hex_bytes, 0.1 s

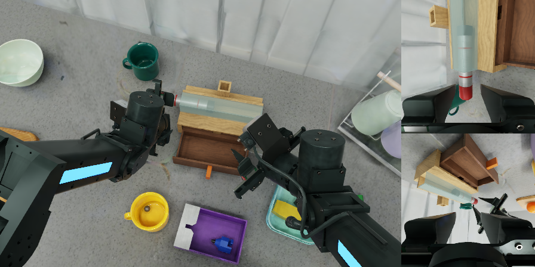R 86 614 233, -54 58 62, -75 1 -66, 43. L -74 694 358, 22 66 72, -14 75 -64, 43. Camera 780, 0 92 39, 100 0 0

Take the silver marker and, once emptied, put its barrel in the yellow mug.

8008008008008008007B88008098098008008007C8
